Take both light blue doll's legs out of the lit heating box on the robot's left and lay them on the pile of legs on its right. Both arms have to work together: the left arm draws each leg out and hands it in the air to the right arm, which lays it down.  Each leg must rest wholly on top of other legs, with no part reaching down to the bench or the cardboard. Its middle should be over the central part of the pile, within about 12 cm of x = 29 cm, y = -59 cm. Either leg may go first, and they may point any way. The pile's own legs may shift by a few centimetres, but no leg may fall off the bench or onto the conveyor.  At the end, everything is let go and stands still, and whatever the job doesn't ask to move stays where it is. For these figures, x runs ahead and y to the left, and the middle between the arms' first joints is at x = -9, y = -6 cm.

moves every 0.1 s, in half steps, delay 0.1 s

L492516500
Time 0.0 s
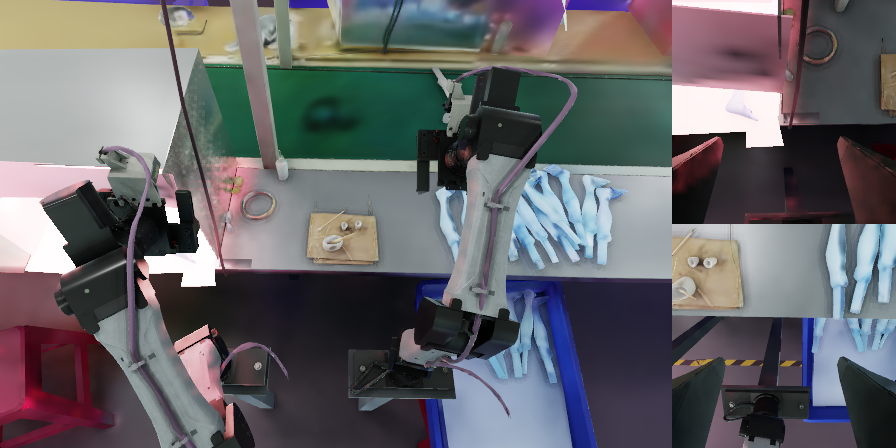C561 R554652354502587550600501494087 L433649337504553585600503494087

L484532501502502500500
L470562502508506500492
L462576506514514503492
L459596508516520503488
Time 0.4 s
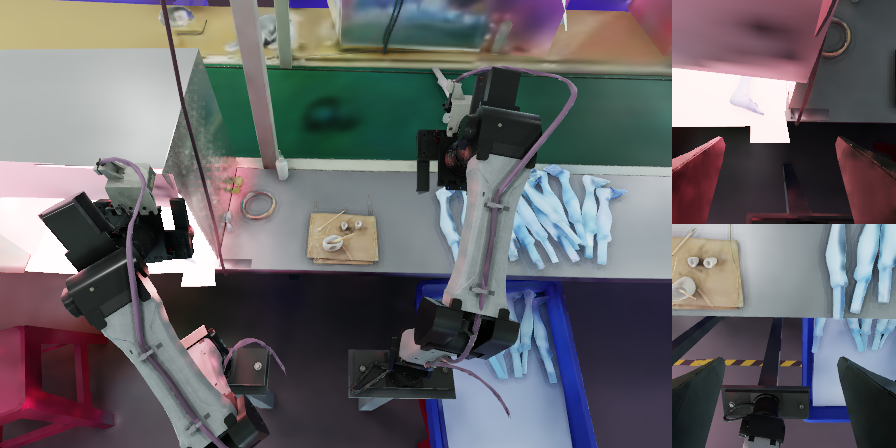C561 R554652354502587550600501494087 L426661336501555584600501499080

L459602512520526503492
L459604512522528505489
L457602513524530505493
L459604522526530506490
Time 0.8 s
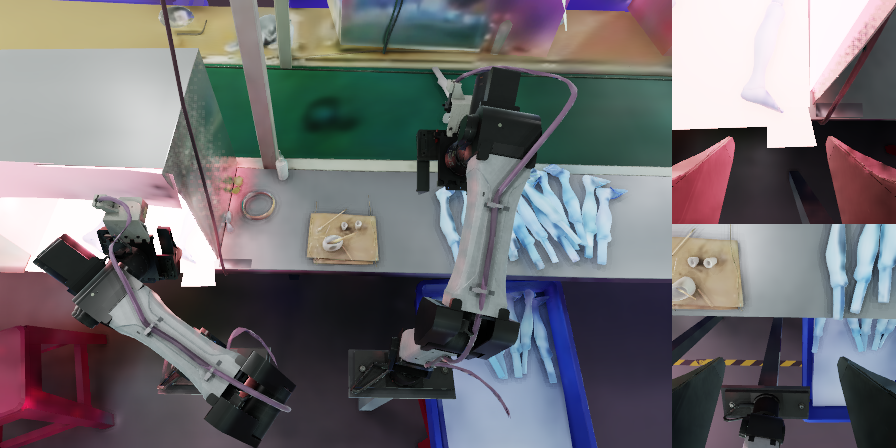C561 R554652354502587550600501494087 L416682337506551586600500493066

L458604530528530506494
L466596536528530504494
L472590540526528500500
L484564537524524497500
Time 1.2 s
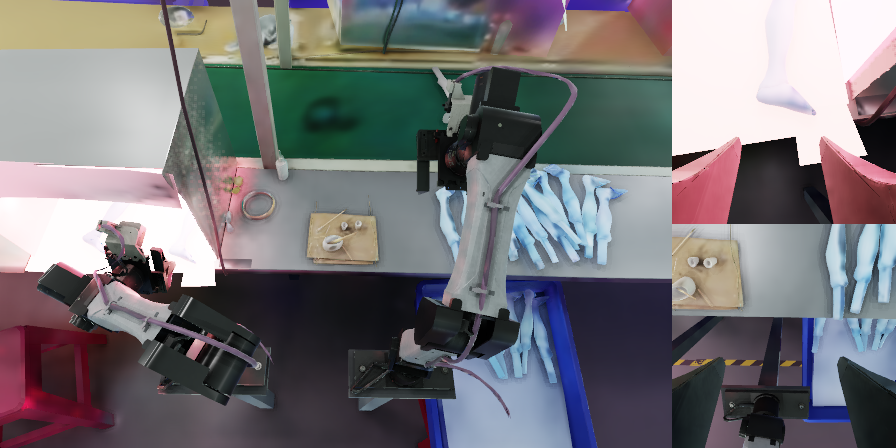C561 R554652354502587550600501494087 L407703342517544588598502480058

L492542532522520497500
L499514520518514499500
L505498512514510499500
L505488510512506501500
